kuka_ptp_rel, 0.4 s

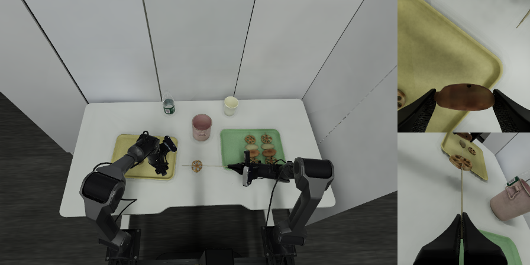R joints -5 114 -32 -81 -64 -28, 294 -135 67, 31 86 -39, 80 -2 60, 1. L joints -22 102 -63 0 51 38, 307 183 71, 4 -3 -100, -86 -50 -2, 72. Camera -96 30 1034, 50 -2 -86, -2 -100 2

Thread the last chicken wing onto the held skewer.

R: GRIP(0.0)
L: PTP_REL {A1 -2.63, A2 2.18, A3 -0.66, A4 -0.12, A5 -1.15, A6 10.12}
L: GRIP(70.5)
